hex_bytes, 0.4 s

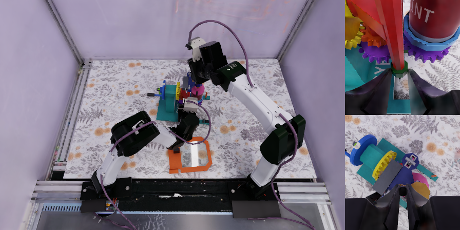R 78 688 597, -39 61 69, 87 -1 50, 11. L 58 894 570, 9 17 98, 99 5 -10, 22. Camera 965, -1 86 51, 100 1 0

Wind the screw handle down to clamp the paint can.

7FA7FD8057D57D27D9FFF800800800800800800FFF
